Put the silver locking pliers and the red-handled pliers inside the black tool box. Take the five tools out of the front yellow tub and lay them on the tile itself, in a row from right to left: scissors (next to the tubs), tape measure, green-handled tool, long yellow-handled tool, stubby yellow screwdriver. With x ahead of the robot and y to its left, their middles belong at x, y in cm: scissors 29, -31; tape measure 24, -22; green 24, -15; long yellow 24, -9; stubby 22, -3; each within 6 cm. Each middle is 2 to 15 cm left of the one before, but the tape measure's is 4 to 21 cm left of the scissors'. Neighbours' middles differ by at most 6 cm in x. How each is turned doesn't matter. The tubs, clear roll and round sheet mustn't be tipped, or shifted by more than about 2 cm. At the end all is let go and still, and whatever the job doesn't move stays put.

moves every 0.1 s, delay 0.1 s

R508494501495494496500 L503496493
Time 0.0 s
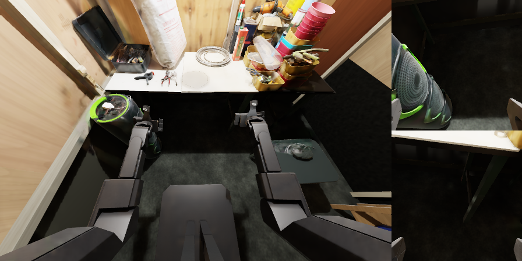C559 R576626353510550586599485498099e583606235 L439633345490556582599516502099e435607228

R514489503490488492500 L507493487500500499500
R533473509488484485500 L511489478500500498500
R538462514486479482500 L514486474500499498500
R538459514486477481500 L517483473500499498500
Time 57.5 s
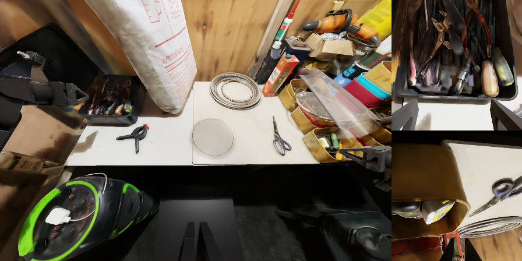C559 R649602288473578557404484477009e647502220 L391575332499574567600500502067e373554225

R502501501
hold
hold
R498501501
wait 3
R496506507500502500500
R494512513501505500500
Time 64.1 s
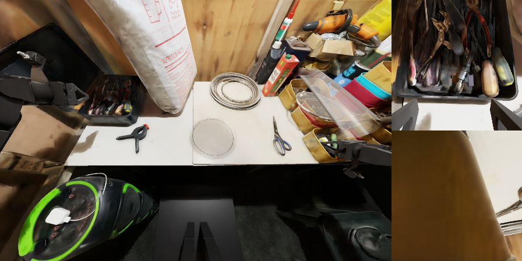C559 R646613300478576561402484484015e647510233 L391575332499574567600500502067e373554225

R505488495
R507483493
R510477491501500499539
R510473493501498498539
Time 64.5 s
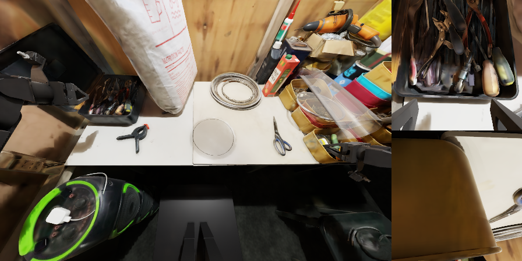C559 R647612296479579557402484485022e647508230 L391575332499574567600500502067e373554225

R512471495499495496524
R511472495497492495505
R509477503501496497500
R508483508504500499500
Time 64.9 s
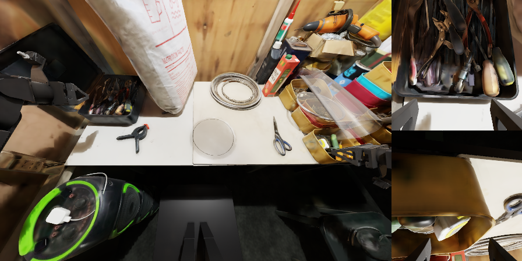C559 R651607289478585548403487479052e647505224 L391575332499574567600500502067e373554225

R504489508504500499500
R505489509504501499500
R504489509504501499500
R504489509505500499500
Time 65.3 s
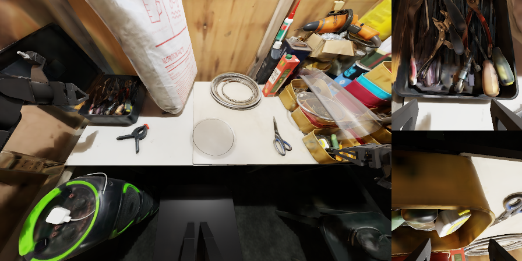C559 R651606290478585548403488478052e647504223 L391575332499574567600500502067e373554225

R503492505503500500500
R503496501
R502498502
R502499502
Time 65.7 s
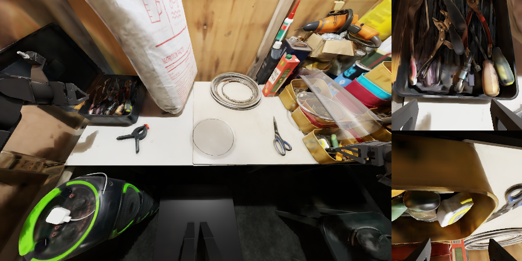C559 R651603291478584551403488478052e647504222 L391575332499574567600500502067e373554225

hold
hold
hold
hold
hold
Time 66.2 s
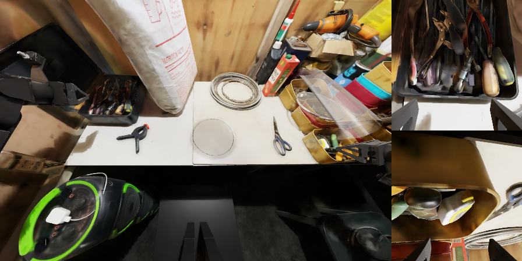C559 R652603292478583551403488478052e647504222 L391575332499574567600500502067e373554225

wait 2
R498503501501506504500
R496505503501511507500
R495508499499509506500
R493509496498503504500
R492507497
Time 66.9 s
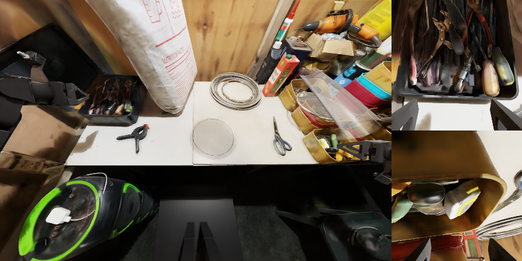C559 R653602294480581556402483490052e647504222 L391575332499574567600500502067e373554225

R492507497
R492507498
R492507497
R492506498
R493505498
R495504498
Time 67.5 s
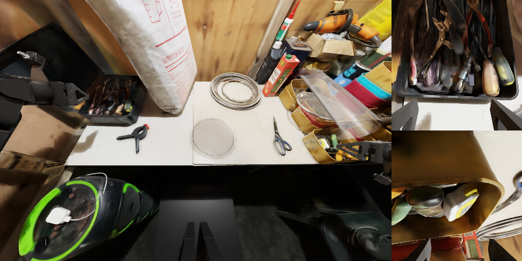C559 R653603293480581555402482490052e647504222 L391575332499574567600500502067e373554225

R496504498
R498504499
R498502501
R499502501
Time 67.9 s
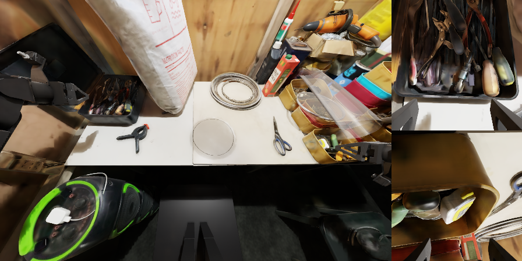C559 R652603293479581555402482490052e647504222 L391575332499574567600500502067e373554225

R499502501
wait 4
R499509503
R499518506
R498522508
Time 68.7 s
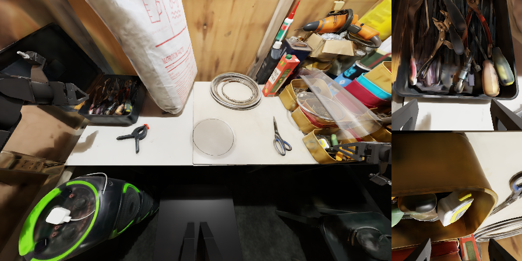C559 R650605293478581555402481489052e647505224 L391575332499574567600500502067e373554225

R503520509
R507515507
R508513506
R507508504
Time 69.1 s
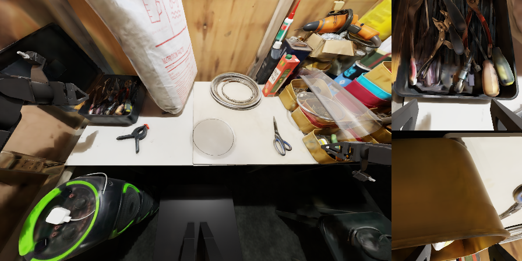C559 R648612297477580555403480488052e647509231 L391575332499574567600500502067e373554225

R507509504
R507511505
R506513504499501497500
R506515504498501497500
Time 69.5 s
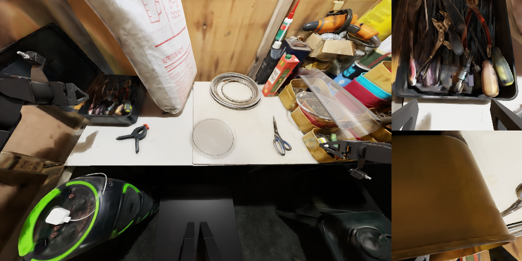C559 R648612299476579556403479488054e647510232 L391575332499574567600500502067e373554225

R507517504497501497500
R508519504497501497500
R500500500500500500500 B500500500
R500500500 B500500500
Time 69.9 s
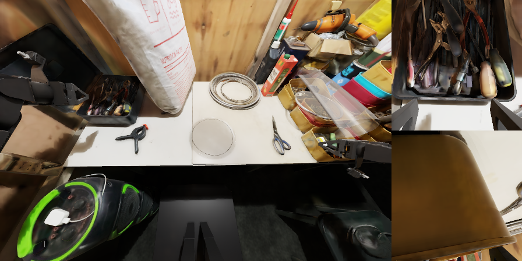C559 R647612300475578558403478488054e647510233 L391575332499574567600500502067e373554225

R502497495
R504497495
R503494494
R504490491
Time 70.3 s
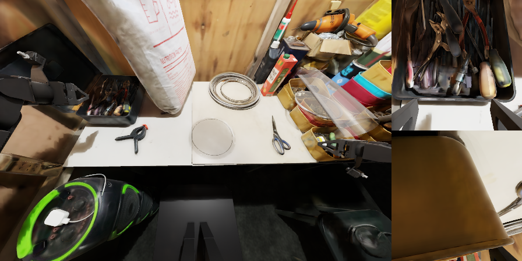C559 R647612300475578557403477488053e647510233 L391575332499574567600500502067e373554225

R506485489500501498500
R507483488499502497500
R508478489500501496500
R508473491500500496500
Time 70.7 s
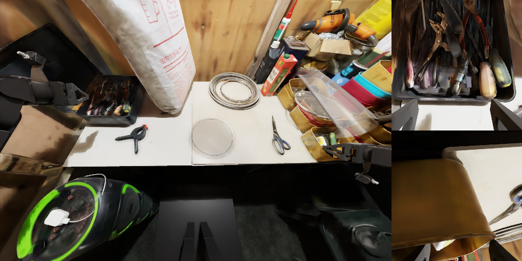C559 R648610294477581553403479490053e647507228 L391575332499574567600500502067e373554225

R512472492501501497500
R513473493503501498500
R510485497503501499500
R506494503503501499500
